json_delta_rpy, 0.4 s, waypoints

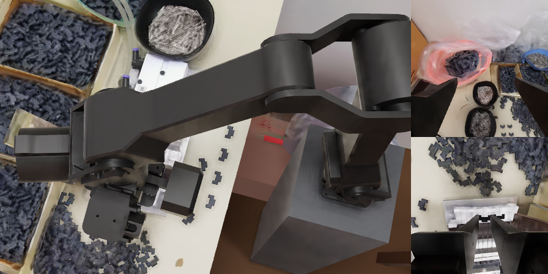R 291 -131 28, 9 0 -100, 100 -1 9, 15. L 358 213 279, 77 -2 -64, -1 -100 2, 86. Camera 143 -2 756, 8 -29 -95, -96 -26 -1

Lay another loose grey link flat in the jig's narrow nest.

{"right": {"position": {"x": -0.1, "y": 0.0, "z": -1.1}, "rotation": {"roll": -0.4, "pitch": 0.2, "yaw": 0.0}, "grip": 0.31}, "left": {"position": {"x": 0.0, "y": 0.0, "z": 0.1}, "rotation": {"roll": 0.0, "pitch": -0.1, "yaw": 0.0}}}
